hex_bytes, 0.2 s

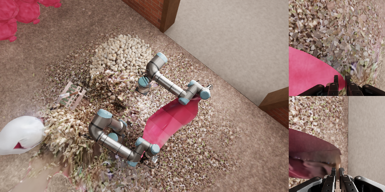R 597 1370 429, 39 82 42, 56 -57 60, 9. L -20 1486 -226, -35 86 -37, -59 -51 -62, 16. Camera 1927, 0 97 25, 100 0 0

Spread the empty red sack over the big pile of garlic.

7FA80A7EE800800800FF77E87FB7F5800800800FF7
